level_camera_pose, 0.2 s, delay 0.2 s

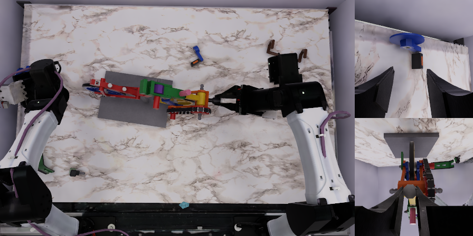R 132 682 106, -59 81 4, -9 -2 -100, 19. L -471 792 197, -84 42 33, 3 -57 82, 46. Camera 853, 1 100 8, 100 -1 0
R533671276441581504491498400019 L382698299416542533503443582046

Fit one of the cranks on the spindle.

R533671276441581504491498400000 L381698298415542530502445583045
